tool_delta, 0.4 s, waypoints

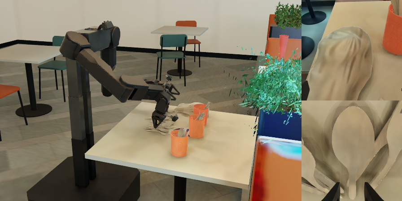R 32 801 1779, -26 96 10, -35 0 -94, 26. L 162 716 2045, 88 38 -28, -31 2 -95, 99. Camera 833, 0 34 94, 100 0 0

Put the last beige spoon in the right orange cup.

R502500501500502500501
